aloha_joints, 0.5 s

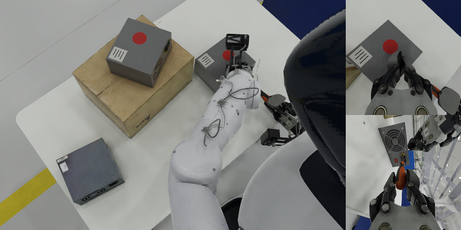R joints -122 -89 103 -86 -157 41 -25, 267 -308 62, 100 -1 1, -1 -17 99, 24. L joints 20 -116 22 -40 -4 20 -10, 423 -303 107, 45 -62 -64, -74 -66 11, 0. Camera 145 224 1082, 27 -23 -93, -66 -76 0
[0.355, -2.017, 0.381, -0.700, -0.077, 0.345, -0.175, 0.00, -2.123, -1.550, 1.790, -1.494, -2.744, 0.719, -0.433, 0.22]

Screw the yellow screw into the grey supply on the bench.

[0.370, -2.009, 0.356, -0.697, -0.060, 0.346, -0.191, 0.00, -2.119, -1.528, 1.761, -1.501, -2.466, 0.600, -0.553, 0.00]
